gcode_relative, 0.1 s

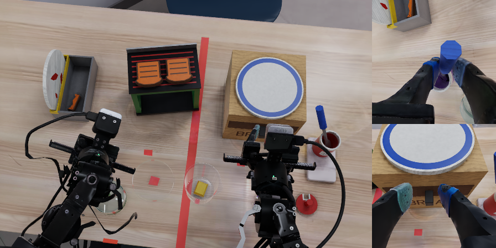R 330 -136 161, 90 2 -43, 3 -100 0, 29. L 275 207 106, 56 24 -79, -12 -92 -36, 14. Camera 54 -10 899, 34 4 -94, 12 -99 0

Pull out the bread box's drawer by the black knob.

T1 G91 G1 X-5.2 Y-0.8 Z-13.9 A-0.1 B-0.1 C-0.1 S29.9
T2 G91 G1 X0.0 Y0.0 Z0.0 A0.0 B0.0 C0.0 S0.0
